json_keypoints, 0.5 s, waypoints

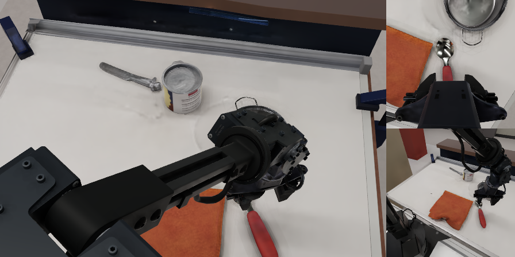R 242 -154 75, 11 -1 -99, 39 -92 5, 41. Camera -21 -105 596, 56 9 -83, 15 -99 0
{"arm": {"points": [229.9, -152.9, 194.2, 230.6, -126.0, 73.3, 254.3, -182.0, 76.4]}}

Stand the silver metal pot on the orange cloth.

{"arm": {"points": [351.2, -78.8, 181.0, 346.6, -62.6, 58.2, 365.8, -121.1, 65.4]}}
